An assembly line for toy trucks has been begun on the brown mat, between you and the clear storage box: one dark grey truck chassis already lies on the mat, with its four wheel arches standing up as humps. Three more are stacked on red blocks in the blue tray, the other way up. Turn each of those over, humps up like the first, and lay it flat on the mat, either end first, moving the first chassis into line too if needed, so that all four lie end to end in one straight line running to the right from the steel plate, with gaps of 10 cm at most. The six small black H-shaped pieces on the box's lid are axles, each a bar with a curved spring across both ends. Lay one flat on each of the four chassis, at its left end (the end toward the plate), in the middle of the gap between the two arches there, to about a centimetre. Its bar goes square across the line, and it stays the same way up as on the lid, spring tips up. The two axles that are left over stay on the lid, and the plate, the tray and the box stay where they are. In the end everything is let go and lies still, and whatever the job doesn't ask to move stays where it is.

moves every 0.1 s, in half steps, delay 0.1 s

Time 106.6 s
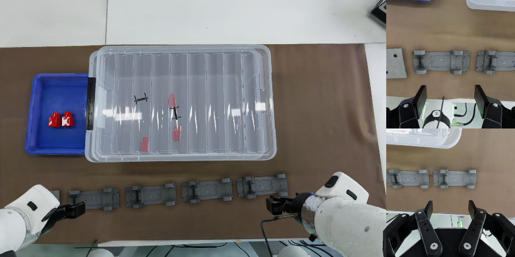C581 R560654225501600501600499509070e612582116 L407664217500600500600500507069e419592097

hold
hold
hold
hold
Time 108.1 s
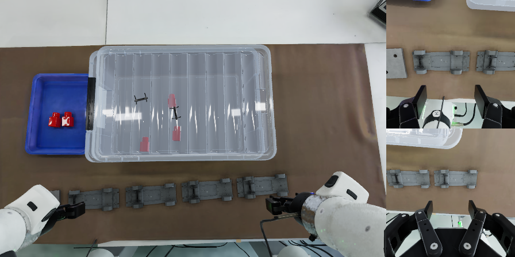C581 R560654225500600501600500508070e612582116 L407664217500600500600500507069e419592097

done
